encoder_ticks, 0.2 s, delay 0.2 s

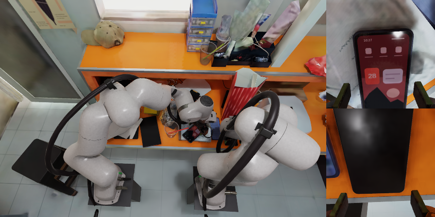R joints -8 -7 -26 -171 -20 156 -14, 230 -454 29, -16 -1 -99, 1 -100 0, 91. L joints -27 33 -33 -114 25 138 -28, 302 -220 50, -3 1 -100, -72 -69 1, 91. Camera -162 -32 1156, 48 2 -87, 4 -100 -1
1952,1973,1753,105,1820,3824,1890,91,1737,2425,1669,756,2338,3619,1730,91

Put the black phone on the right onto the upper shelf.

1952,1973,1753,105,1821,3824,1889,91,1725,2427,1678,769,2349,3623,1714,91
